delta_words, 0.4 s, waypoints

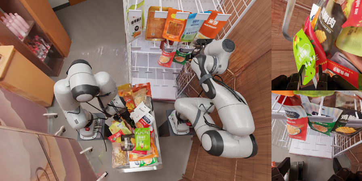R 432 760 621, -5 87 48, 100 3 5, 88. L -14 1133 177, 49 59 -64, -51 79 35, 30. Camera 1275, 1 91 42, 100 -1 0

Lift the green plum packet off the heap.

L right 15 down 28 near 8 tipnear 1 tipright 2 close 1
